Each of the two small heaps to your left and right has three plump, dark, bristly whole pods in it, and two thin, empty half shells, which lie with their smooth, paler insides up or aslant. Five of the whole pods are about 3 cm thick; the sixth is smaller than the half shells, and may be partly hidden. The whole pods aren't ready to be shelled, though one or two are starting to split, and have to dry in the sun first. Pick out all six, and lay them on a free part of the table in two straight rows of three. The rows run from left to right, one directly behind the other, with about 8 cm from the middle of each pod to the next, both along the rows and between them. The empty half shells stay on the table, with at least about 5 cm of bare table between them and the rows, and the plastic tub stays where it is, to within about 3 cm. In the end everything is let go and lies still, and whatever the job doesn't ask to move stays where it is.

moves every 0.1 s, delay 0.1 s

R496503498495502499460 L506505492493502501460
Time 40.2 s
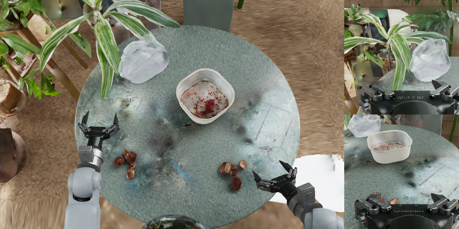C566 R573781325473562574594502533102e584734182 L425777376504525597600502495102e420769213

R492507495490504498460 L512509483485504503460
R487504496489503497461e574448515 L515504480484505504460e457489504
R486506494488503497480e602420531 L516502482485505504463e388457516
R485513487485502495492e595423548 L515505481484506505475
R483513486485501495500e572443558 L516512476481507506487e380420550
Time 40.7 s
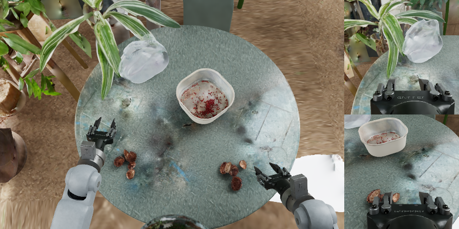C566 R570784323482576563598505521054e607719191 L431782367509550586599504488039e396757221

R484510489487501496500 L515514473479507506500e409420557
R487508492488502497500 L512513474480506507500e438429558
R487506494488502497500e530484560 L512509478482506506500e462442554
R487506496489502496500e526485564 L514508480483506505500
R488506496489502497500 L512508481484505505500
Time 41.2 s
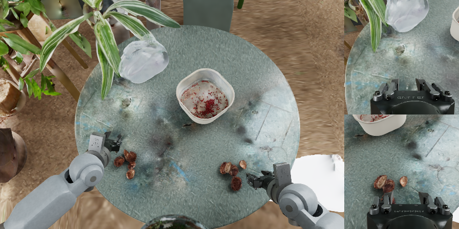C566 R564789319490590543599505514054e631702221 L439788353511578562597506475036e364725248

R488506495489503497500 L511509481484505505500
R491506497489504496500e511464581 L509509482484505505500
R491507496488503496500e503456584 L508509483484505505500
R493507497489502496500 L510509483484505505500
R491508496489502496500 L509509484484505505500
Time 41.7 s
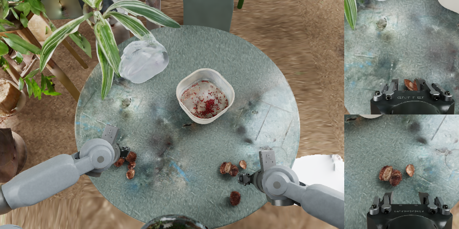C566 R557793315495597522600504505054e636688256 L446794341508594533593504465036e363704273

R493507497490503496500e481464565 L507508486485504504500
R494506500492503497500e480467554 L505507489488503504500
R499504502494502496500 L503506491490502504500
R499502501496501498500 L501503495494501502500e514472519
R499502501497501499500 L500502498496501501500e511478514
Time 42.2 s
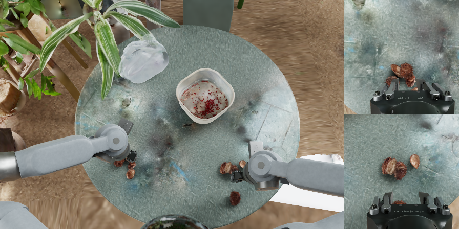C566 R554795313500600507600500500054e630676280 L450797335504599513591502459036e372686291

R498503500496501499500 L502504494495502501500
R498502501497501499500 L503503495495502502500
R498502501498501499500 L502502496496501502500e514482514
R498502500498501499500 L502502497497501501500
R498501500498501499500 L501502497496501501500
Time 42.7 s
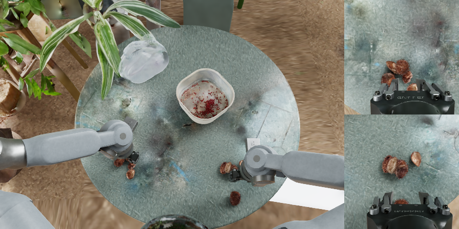C566 R553796312501600502600499498054e627675286 L451798332502600505590500457036e378677297

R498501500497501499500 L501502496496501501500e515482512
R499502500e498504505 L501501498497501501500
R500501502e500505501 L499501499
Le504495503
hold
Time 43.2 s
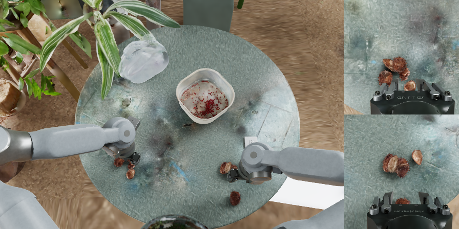C566 R552797312502600499600498497054e626675288 L452799330501600500590499456036e383673300

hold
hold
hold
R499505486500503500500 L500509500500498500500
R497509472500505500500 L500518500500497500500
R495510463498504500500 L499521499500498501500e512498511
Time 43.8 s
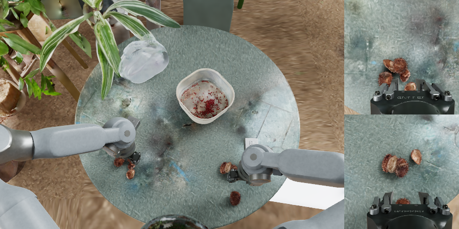C566 R552799308502600500600498492054e626677288 L452802330501600500591499458036e384672302

R496506474 L499514500e514490511
R498510486 L497510501500499500500
R499515493500501500500e498511505 L497510501500498500500
R500516493e498511505 L499510499e511494508
R500513495 L499508500500498500500e514489509
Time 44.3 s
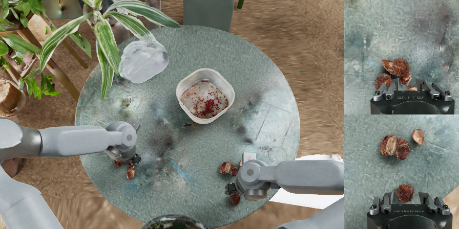C566 R551804301502600499599498489054e626680290 L452809330501600500592499460036e388672305

R500510497 L498506501
R500508498500501500500 L497505500
R500507498 L500505499
R500507498 L500505500e512491507
R500506498 L500504500e515489508
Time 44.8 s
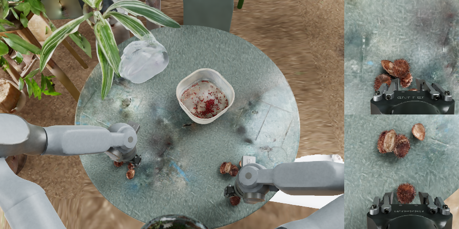C566 R550808300502600499599498488054e625683292 L452811330502600500592499461036e392670307

R500506498 L497502501500499501500
R500506498 L498503500
R500503499 L499502500
Le505496502
Le505496502
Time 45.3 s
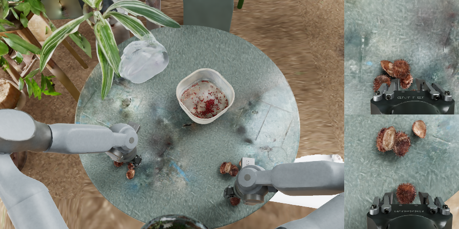C566 R550810299502600499599498488054e624684293 L451812330501600500592499462036e395668309

hold
hold
hold
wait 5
R500500500500501500460 L500500500500500500464
R500500500500501500460 L500500500500500500464
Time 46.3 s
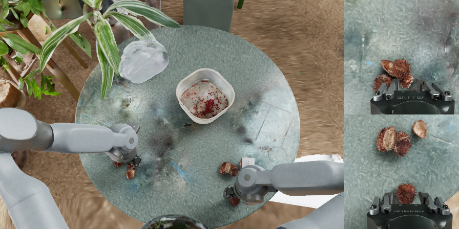C566 R550810299502600499599498488042e624684293 L451812330501600500592499462024e396667309

R500500500500500500460 L500500500500500500477
R500500500500500500466 L500500500500500500480
R500500500500500500466 L500500500500500500480
R500500500500500500466 L500500500500500500480
R500476500 L500476500
R500452500 L500451500
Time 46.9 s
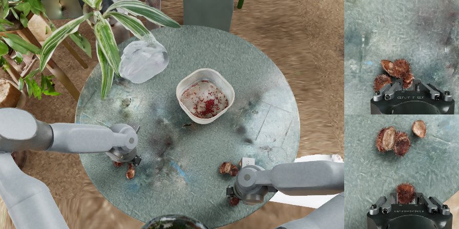C566 R551807299503600497599497488034e625683292 L451809330500600500593499463021e396665308

R496464502 L502464501
R496488503 L502490498
L500501496
L499501497
L499501498
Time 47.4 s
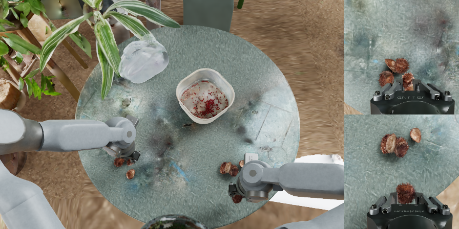C566 R550798299502600499599498488034e628679286 L451800331501600501593499462021e394659305

hold
hold
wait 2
R486499506500495500490 L512500502500503500490
R473499513500491500490 L523499504500506500490
R471500517501490500490 L526498506500507500490
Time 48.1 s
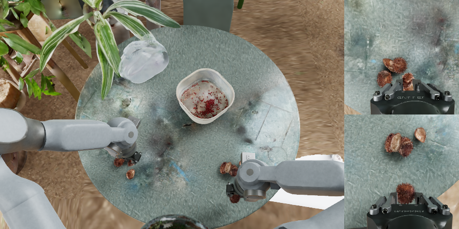C566 R545798301502600498600498494034e624679292 L456800331501600500591499458021e397659307

R471503517501490500490 L525499507500507500490e527494514
R469505517500489500490e470508535 L527500507500507499490e530493514
R472504516500490500490e474511528 L524500507501506500490
R472509515500491500490 L520507508501506500490
R472513515500490500490 L521512506500507500490
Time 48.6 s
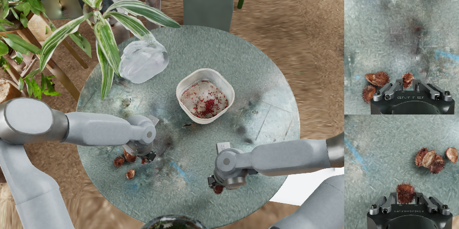C566 R531800309502600498599498512034e610680310 L468801333501600500585499447021e409658313

R474514514500491500490 L518513505500506500490
R485509510501495500490e486512512 L513506504501503499490
R488509507501496500490e490513508 L507508503500503499490
R488510505500496500490 L506510503500504500490e510505505
R488510506500496500490 L505511502e512504506
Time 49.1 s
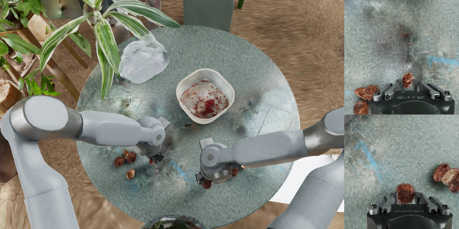C566 R522805314502600499597498524034e601684318 L473807333501600500580499440021e415663316

R490508506500496500490 L504508503501502500490
R492507505500497500490 L502507502
R493505505 L503506501500502500490
R494504503500498500490 L503505501
R495504503 L502504502
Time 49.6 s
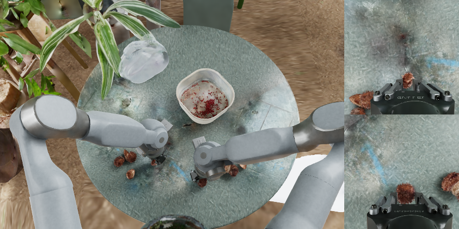C566 R519808316502600499596498528034e596686322 L474810334500600500578500438021e418665318

R495504503501498500490 L502504502500501499490
R495504503 L502504502
R495504502500498500490 L501504501500501500490e506499502
R497503502 L501502501e506498501
R498501502 L501500502
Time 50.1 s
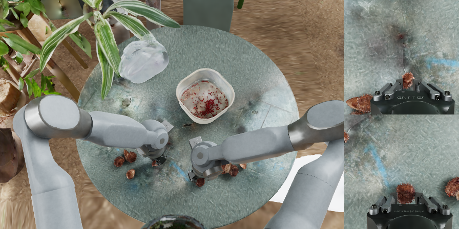C566 R518810317503600499595498531034e594687323 L475812333501600499577499436021e419666319

Re497496502 L501499503
L501499503
L501499503
L501499503
L501499502
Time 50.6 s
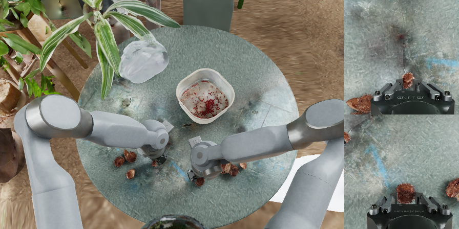C566 R517810317502600499595498531034e593686323 L475812334501600500577499436021e419666319

hold
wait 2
R500500500500500500517 L500500500500500500527
R500500500500500500517 L500500500500500500527
R500500500500500500515 L500500500500500500522
R500500500500500500505 L500500500500500500506
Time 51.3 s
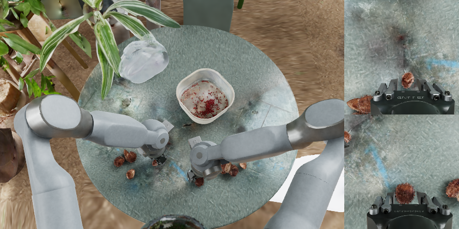C566 R517810317503600499595498531047e593686323 L475812334501600500577499436043e419665318

hold
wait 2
R502476500 L498477500
R503453501500498500500 L495454500500501500500
R514461506501496501500 L483464499501503500500
R527481507501495501500e537491475 L471487494500504500500
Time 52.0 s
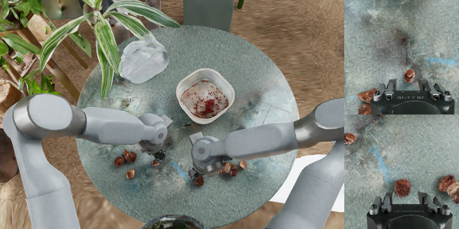C566 R520798318503600499594498534050e599680319 L472800336501600502576500434045e415657314

R535491505500496500500e539496472 L462496490498503500500
R535496505500496501500 L464498494499502500500e487484486
R535500506500496501500 L464502495499502500500e495483489
R535503504499497500500 L465503495499503501500
R524502502e513490485 L475503495
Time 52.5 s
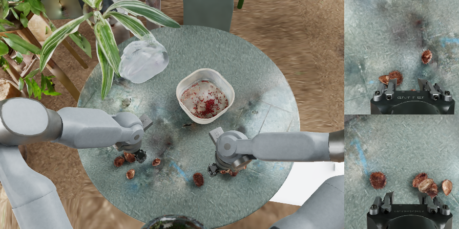C566 R538796321502600499590498543050e614677306 L453799335501600501572500430045e408650308

R520502503500499500500e507486489 L481502495499501500500e504489496
R520501505 L481502495e510485497
R519501503500499499500 L480502497500501501500
R515501503500498500500 L485502496
R512501502e500485496 L489501497500501500500e512490500
